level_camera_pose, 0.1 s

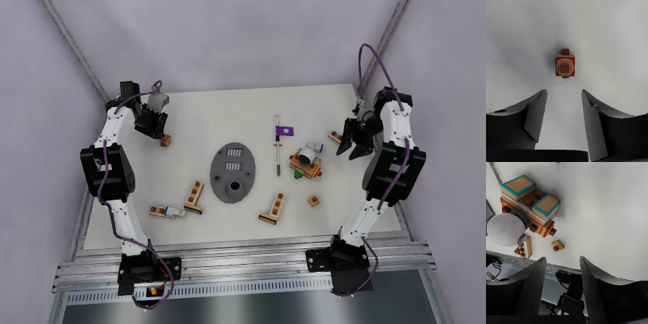R 346 831 521, -35 93 11, 92 36 -15, 50. L -339 875 642, 23 87 44, 87 1 -49, 49. Camera 974, -1 86 51, 100 1 0
R586708380465593511592536485050 L415719411523587544587501451049

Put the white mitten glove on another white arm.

R586707382463592513591538486050 L415719411523587544587501451050
